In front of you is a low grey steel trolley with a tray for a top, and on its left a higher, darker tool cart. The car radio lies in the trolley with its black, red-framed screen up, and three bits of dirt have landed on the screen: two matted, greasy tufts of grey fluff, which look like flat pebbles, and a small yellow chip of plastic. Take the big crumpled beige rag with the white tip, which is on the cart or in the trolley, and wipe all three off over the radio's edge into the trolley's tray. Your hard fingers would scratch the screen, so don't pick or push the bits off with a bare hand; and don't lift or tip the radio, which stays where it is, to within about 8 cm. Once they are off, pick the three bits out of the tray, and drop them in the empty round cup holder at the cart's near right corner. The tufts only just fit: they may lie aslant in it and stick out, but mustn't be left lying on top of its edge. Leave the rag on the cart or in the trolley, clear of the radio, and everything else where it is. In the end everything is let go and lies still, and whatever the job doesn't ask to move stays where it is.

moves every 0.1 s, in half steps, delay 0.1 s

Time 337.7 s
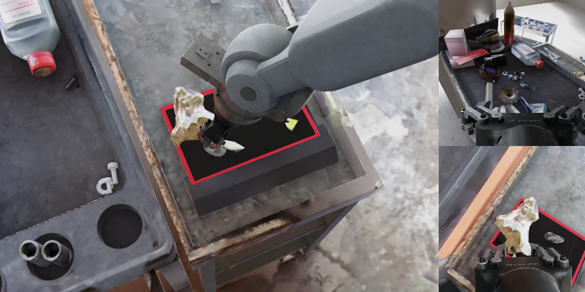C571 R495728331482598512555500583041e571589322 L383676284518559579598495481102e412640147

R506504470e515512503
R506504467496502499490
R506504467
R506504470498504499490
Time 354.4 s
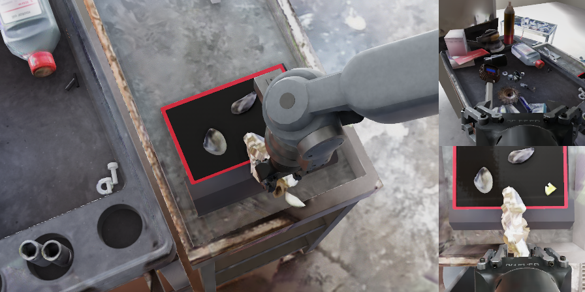C571 R523744314503600495592499539034e598620321 L383676284518559579598495481102e412640147

R498476503500484500490
R497468505502482501490
R495472504502486501490
R495472504502486501490e492468502
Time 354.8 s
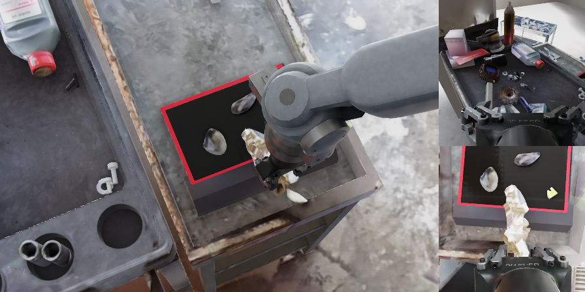C571 R523740314503600496587499549034e598616321 L383676284518559579598495481102e412640147

R495470507502482501490e490464500
R497466508501480498490
R497470505500482500490
R493474510502476501490
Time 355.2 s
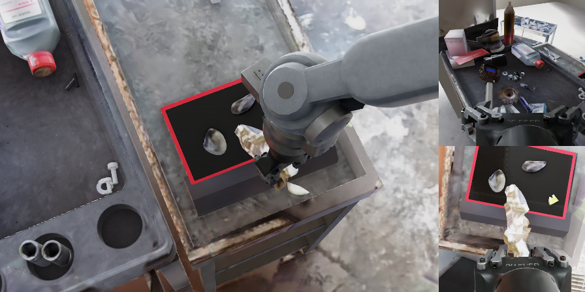C571 R522735315504600496582499558034e596611321 L383676284518559579598495481102e412640147

R489474516502468501490
R489482512502478501490e473454503
R490488515502478501490e466448503
R499492519503470499490
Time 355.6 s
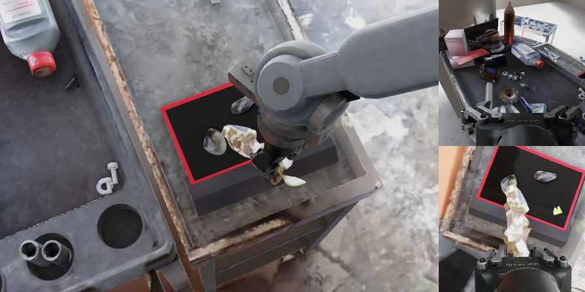C571 R520732317503600497570500571034e593606321 L383676284518559579598495481102e412640147

R494494523502466501490
R491496523502466501490e418412499
R496496531504464498490e413418496
R496500531504464498490
